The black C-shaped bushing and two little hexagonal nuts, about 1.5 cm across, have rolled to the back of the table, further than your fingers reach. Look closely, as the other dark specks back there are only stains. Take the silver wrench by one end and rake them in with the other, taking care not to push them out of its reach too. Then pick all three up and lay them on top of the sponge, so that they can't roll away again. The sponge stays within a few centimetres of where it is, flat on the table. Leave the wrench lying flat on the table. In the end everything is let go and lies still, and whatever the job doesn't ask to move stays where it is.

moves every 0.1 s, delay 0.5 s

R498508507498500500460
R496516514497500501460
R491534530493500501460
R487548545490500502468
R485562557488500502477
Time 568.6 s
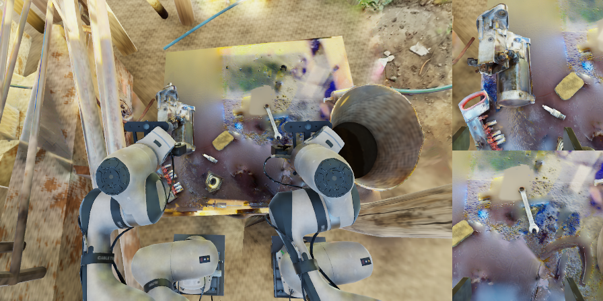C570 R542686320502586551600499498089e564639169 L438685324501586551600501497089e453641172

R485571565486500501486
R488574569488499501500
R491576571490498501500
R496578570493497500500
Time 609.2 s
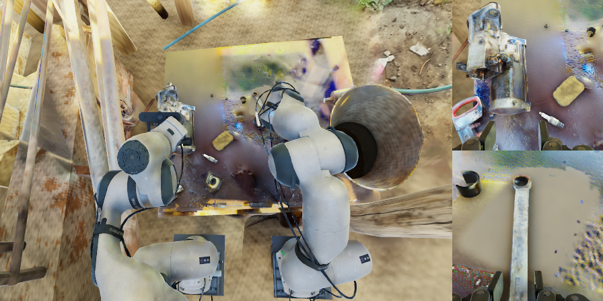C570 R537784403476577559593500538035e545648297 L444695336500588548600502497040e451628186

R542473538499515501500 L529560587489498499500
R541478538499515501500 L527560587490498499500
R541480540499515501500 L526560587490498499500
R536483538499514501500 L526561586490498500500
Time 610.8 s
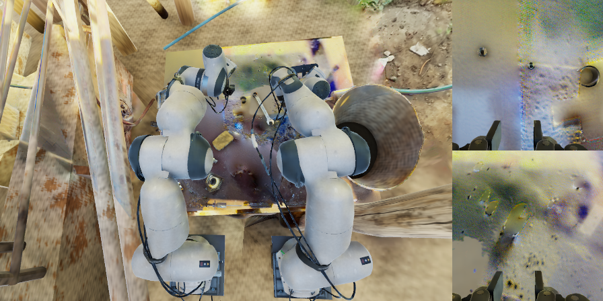C570 R568757428494579562599499510035e550646297 L480760416503600509600498499035e454648301

L497514511
L496503507
L496497505
L496496503
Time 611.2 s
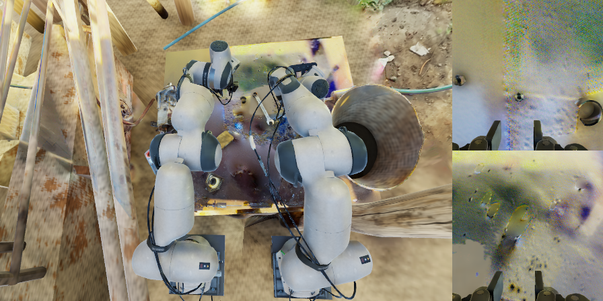C570 R567757429494579561600500509035e549647298 L484772427502600504600498500035e458669311

L496497501
L497500501
L498502500
L499502500
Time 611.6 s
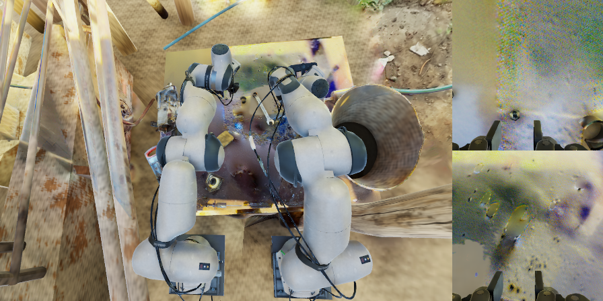C570 R567757429494579561600500509035e549647298 L484778429503600504600497501035e459678313

hold
hold
hold
hold
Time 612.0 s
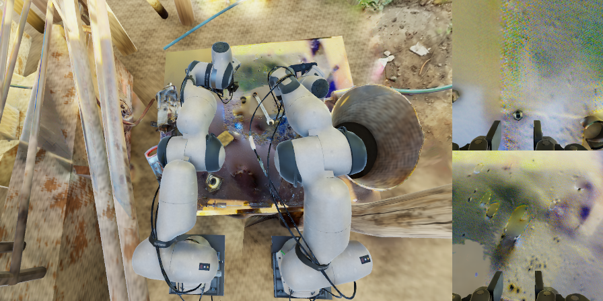C570 R567757429494579561600500509035e549647298 L483776430501600504600499500035e459679314

hold
hold
hold
L500507499499497500500
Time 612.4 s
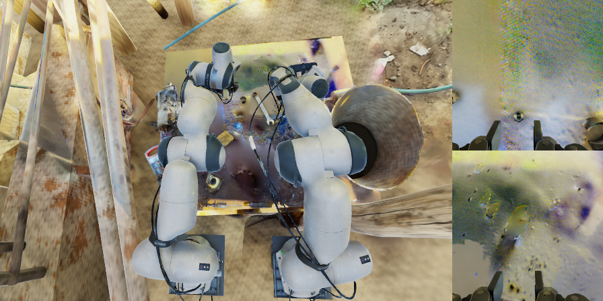C570 R567757429494579561600500509035e549647298 L483777430501600504600499500035e459680314

L500515500499495500500
L500521501500494500500
L501526502500495499500
L502523503501496499500
L503518505502497499500
L503512506502498499500
L504507507503498499500
L504504508503498499500
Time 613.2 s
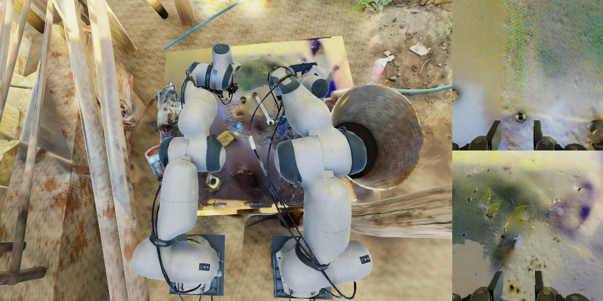C570 R567757429494579561600500509035e549647298 L482780429500600502600500503035e460682314

L503503507503498499500
L503503507503498499500
L503503507503498499500
L503503507503498499500
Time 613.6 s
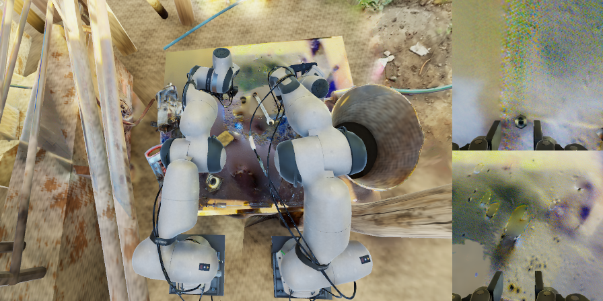C570 R567757429494579561600500509035e549647298 L482785428500600501600500504035e460685314

L503503505
L502502503
L501501502
hold
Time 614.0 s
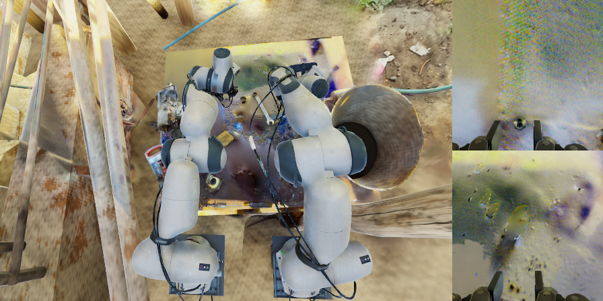C570 R567757429494579561600500509035e549647298 L482786429499600501600501504035e460686314

hold
hold
hold
L501500499499500499465
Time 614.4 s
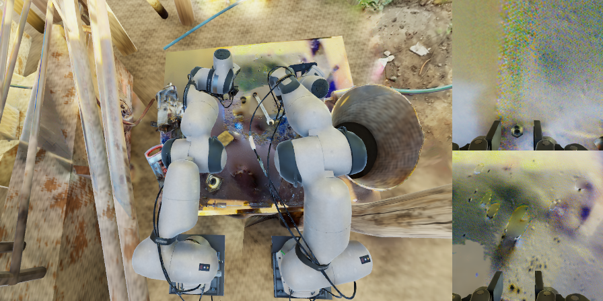C570 R567757430494579561600500509035e549647298 L483786430500600503600500505035e460687314

L501500499499500499465
L500500499499500500469
L500500499499501500479
L499500498499501500489
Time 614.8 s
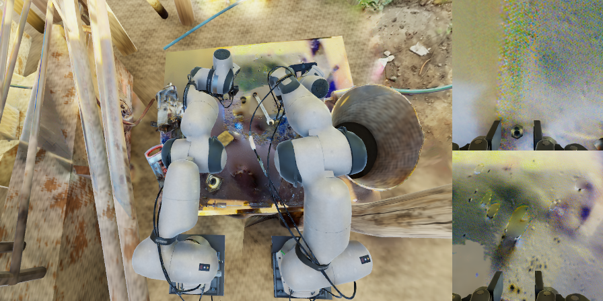C570 R567757430494579561600500509035e549647298 L483786430500600504600500506035e460687314

L500500497499501500490
L500500497499501500490
L500500497
L500500497
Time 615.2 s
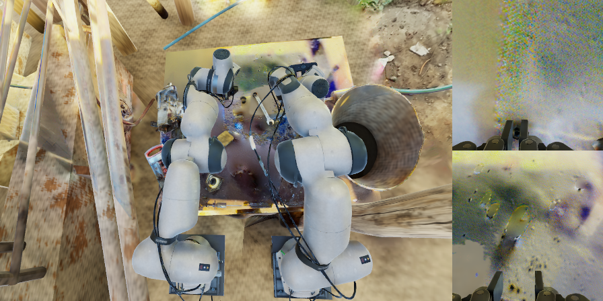C570 R567757429494579561600500509035e549647298 L483786431501600504600499506011e460687314

L500500497
L500500498
L500491498
L500481498
L499465493
L498450488
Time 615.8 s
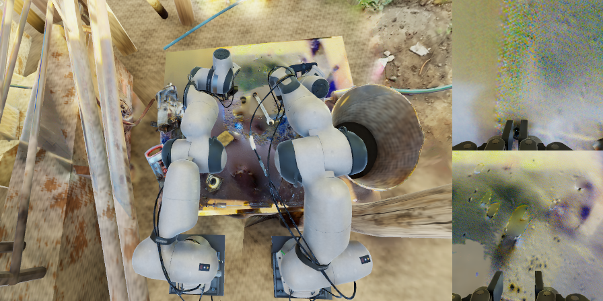C570 R567757429494579561600500509035e549647298 L483786431501600504600499506011e460687314

L496453472
L493462457
L490477440
L489487429
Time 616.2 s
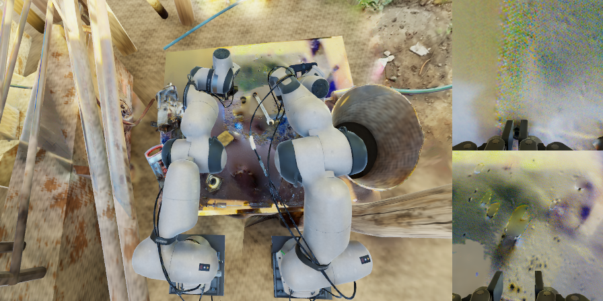C570 R567757429494579561600500509035e549647298 L483785431501600504600499505011e460686314

L488493416
L487496403
L486499390
L485501380498497500490
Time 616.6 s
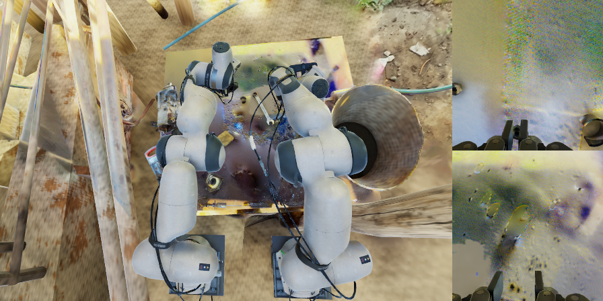C570 R567757429494579561600500509035e549647298 L483774428500600504600500504011e459673312

L485502373498497500490
L485501371498498500490
L486498381
L487493395502498500490
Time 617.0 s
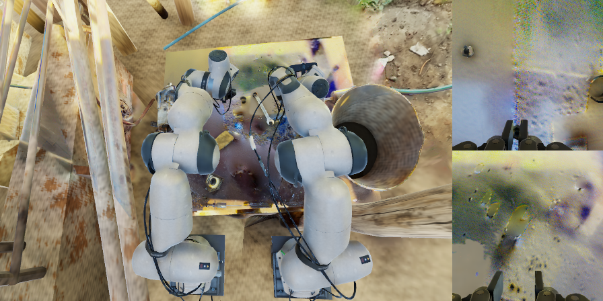C570 R567757429494579561600500510035e549647298 L480771414501600505600499503011e456654305

L490496422503497499490
L493503444504497499490
L497510466504498499490
L500516481504498499490
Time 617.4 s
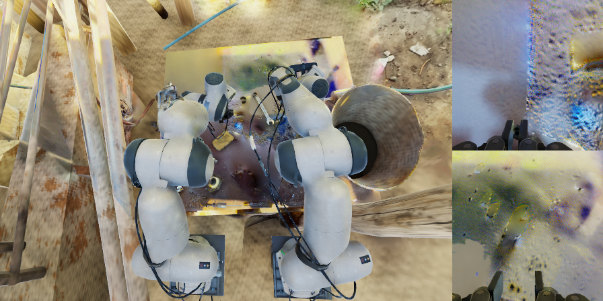C570 R567757429494579561600500510035e549647298 L476774385500600501600500503011e454637293

L501514490504498499490
L501511496504498500490
L501509499504498500490
L501506500503498500490
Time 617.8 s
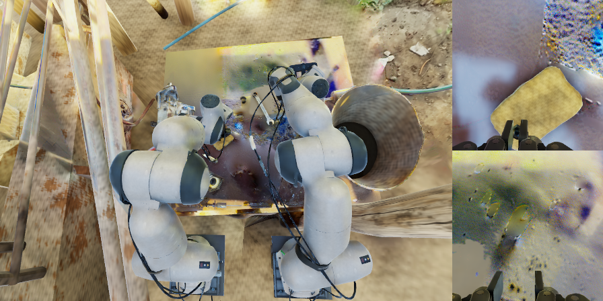C570 R567757429494579561600500510035e549647298 L473776364500600500600500504011e453628283

L501504500503499500490
L501502500503499500490
L501501501504499500490
L501500501504499500490
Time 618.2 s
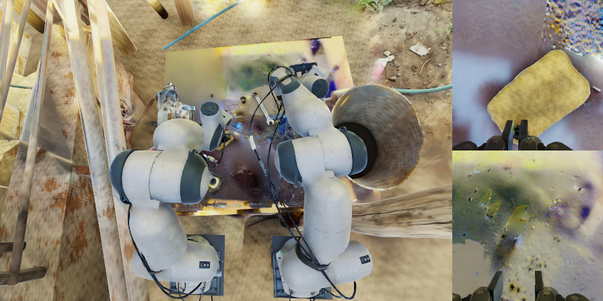C570 R567757429494579561600500510035e549647298 L473780360501600500600499504011e453628283

L501500501504499500490
hold
hold
hold
